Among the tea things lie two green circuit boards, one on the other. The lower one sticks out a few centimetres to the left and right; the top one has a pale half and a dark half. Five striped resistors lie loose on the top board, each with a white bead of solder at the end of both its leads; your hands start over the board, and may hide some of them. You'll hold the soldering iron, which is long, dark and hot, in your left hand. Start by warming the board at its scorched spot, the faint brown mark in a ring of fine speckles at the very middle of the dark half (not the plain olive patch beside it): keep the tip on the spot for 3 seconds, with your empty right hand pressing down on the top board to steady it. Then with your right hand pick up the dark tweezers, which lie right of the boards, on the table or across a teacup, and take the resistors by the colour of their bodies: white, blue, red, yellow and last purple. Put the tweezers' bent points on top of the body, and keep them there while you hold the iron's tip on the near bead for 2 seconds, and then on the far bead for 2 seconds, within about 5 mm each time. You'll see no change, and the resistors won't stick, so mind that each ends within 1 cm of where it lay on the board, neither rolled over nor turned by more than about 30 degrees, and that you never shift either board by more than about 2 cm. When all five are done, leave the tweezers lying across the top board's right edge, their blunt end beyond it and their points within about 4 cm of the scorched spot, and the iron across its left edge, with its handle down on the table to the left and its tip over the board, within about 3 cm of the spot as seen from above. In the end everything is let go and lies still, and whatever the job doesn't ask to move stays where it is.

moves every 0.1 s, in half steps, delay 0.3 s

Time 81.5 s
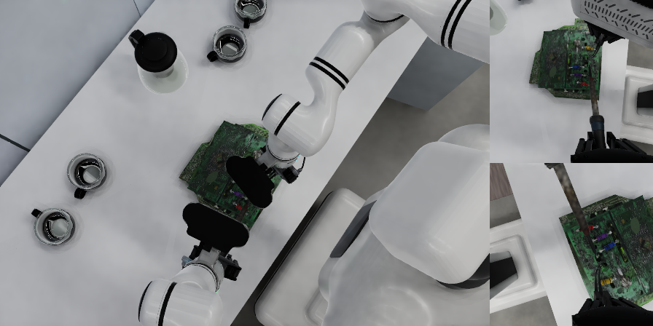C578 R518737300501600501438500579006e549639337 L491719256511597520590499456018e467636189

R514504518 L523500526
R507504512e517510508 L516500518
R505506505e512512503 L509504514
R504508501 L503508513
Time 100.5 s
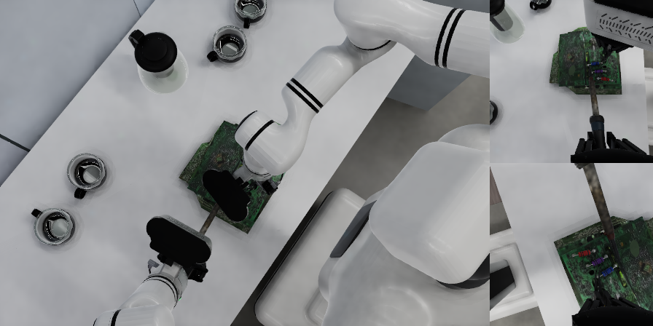C578 R507739292500600500437500578006e543639328 L473723257511593536586510450018e474639176

R487502546493492503495 L489524514521498497490
R484504543493494504495 L490522516519496496490
R480508549488486507495 L485526527529504501490
R483508556493492504495 L488528516523500497490
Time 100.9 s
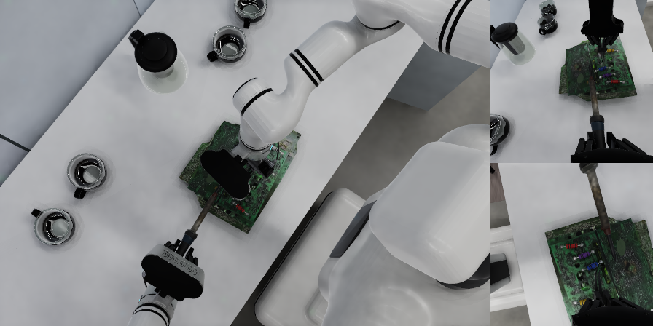C578 R504738302498600496431502572006e546638334 L470732258511583554585520451018e483647168

R485510548493492504495 L488528524525500498490
R483510539490490506495 L484530531529502499490
R489510538493496503495 L492526525522500495490
R493510519 L496518526517500496490
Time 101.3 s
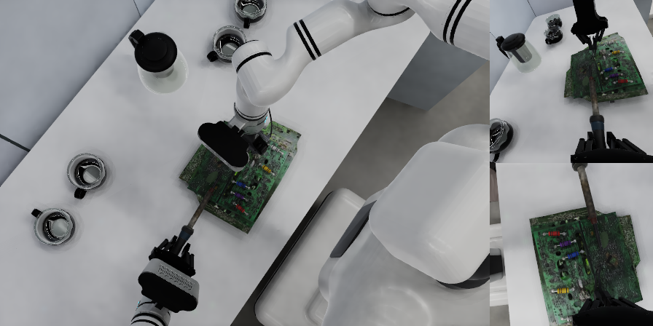C578 R500740310495599488422503563006e550639338 L466737262513572568581532451019e489655171

R495512505498498501495 L490516524516502500490
R499512498 L493518521513500499490
R499508498 L495508519509500498490
R499510498 L497504514506500499490
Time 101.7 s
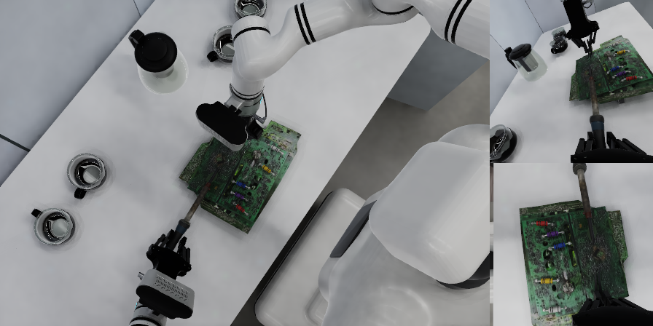C578 R498742317493599486421503561006e551640339 L465743265514563577581538454019e492662178

R499510496 L496506509
R499510494 L498508508
R501510494 L496506507
R501508496 L496504507
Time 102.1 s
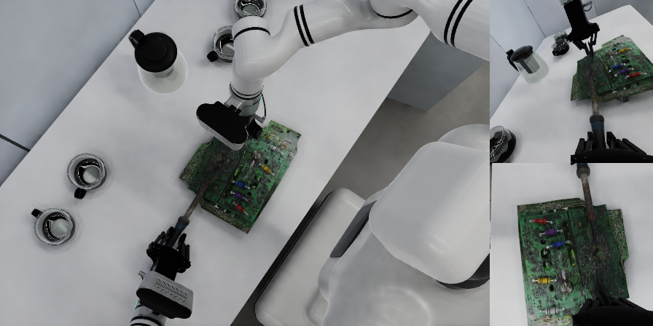C578 R498744317493599486421503561006e551641338 L464746267515560579581539456019e491665184

R501508496 L496504507
R501508496 L496504507
R501506494 L497500505
R503502497 L497498503
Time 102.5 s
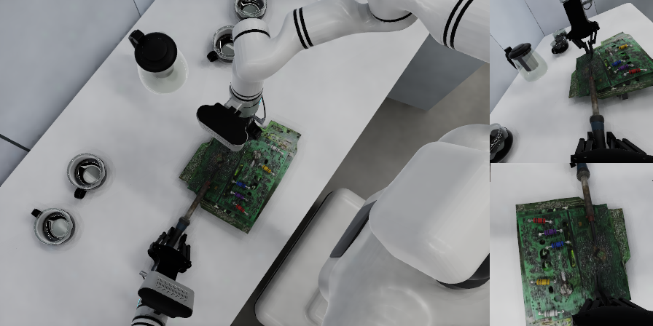C578 R497745317493599485421503561006e551642337 L464748267515559579581539456019e491665186

L497500503
L497498503
L497498503
hold
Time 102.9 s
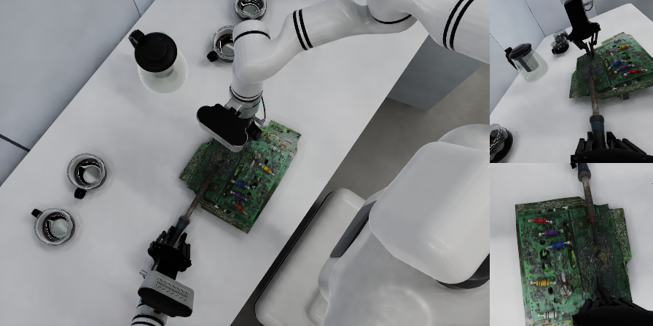C578 R498746317493599485421504561006e551642337 L464749267515559579581539456019e490666187

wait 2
R500500500498500500514 L500500502502500500519
R500500500498500500508 L500500502502500499519
R500500500500500500505 L500500500500500498515
hold
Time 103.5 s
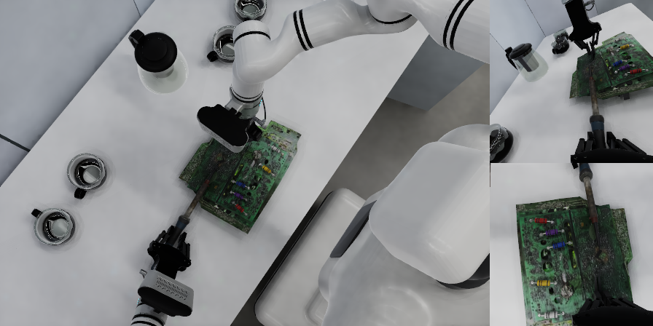C578 R498746317493599485420504560007e551642337 L464749268514559580581540456020e490666188

hold
L501502496
hold
R500496500 L503496497
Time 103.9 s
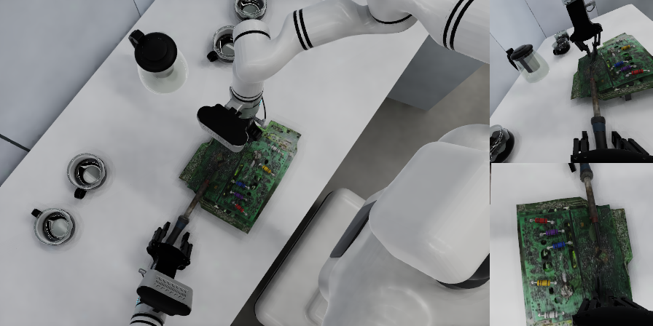C578 R498746317493599485420504560014e551642337 L464748268515558580581539456036e490666188

R500492500 L502492492
R500478502 L503482486
R499466504 L504476482
R497448505500500500540 L501462478500500500523
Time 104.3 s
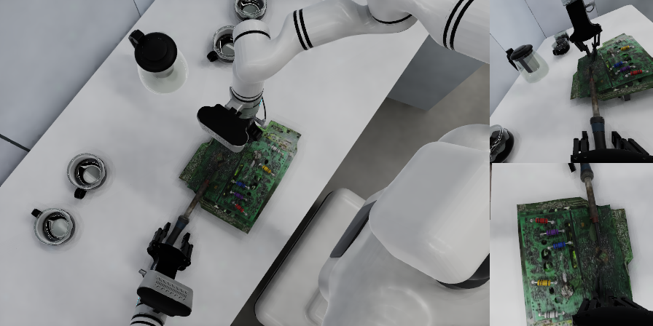C578 R498745316493599485420504560014e551641338 L464747268515558580581539456036e491665186

R497436505500500500540 L496452474500500500523
R496426509501500502532 L490438473500500502514
R500424510501500502513 L490430473
R499442512 L490444479
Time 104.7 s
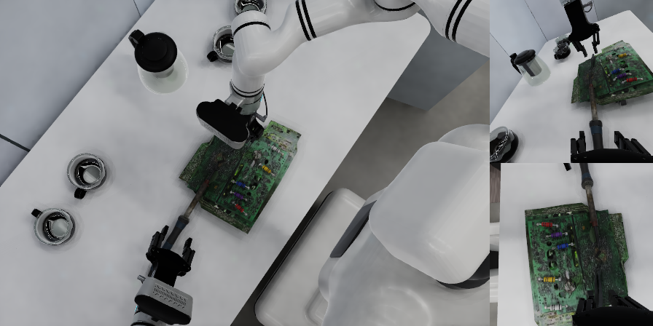C578 R498736316494599484420505560044e552637341 L464740264515558580581539457056e492663178

R498460510 L492462484
R499480504 L496482493
R498492501 L497494497
hold
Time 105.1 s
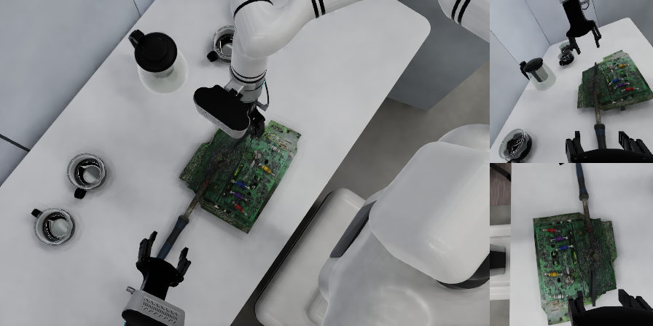C578 R498725318493599485420504560057e553631345 L463728260515558580581539456058e492658171

hold
hold
hold
hold
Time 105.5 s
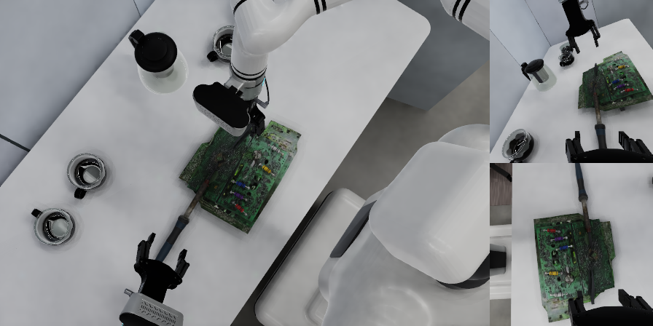C578 R498724318493599485420504560057e553630346 L462728260515558580581539456058e492657170

hold
hold
hold
hold
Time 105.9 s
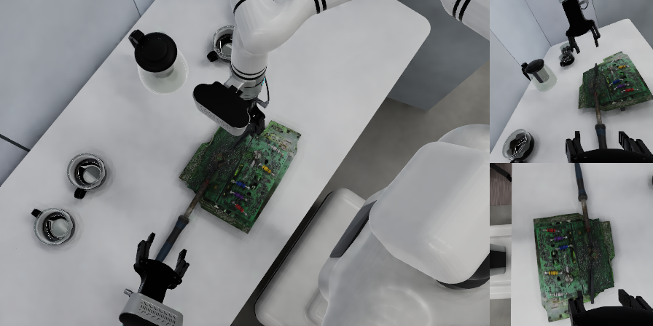C578 R498724318493599485420504560057e553630346 L462728260515558580581539456058e492657170

hold
hold
hold
hold
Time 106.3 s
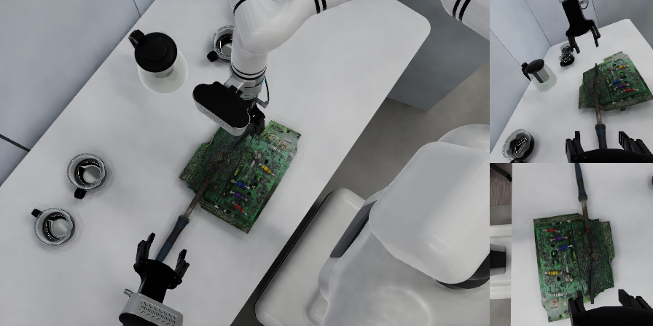C578 R498724318493599485420504560057e553630346 L462728260515558580581539456058e492657170

done
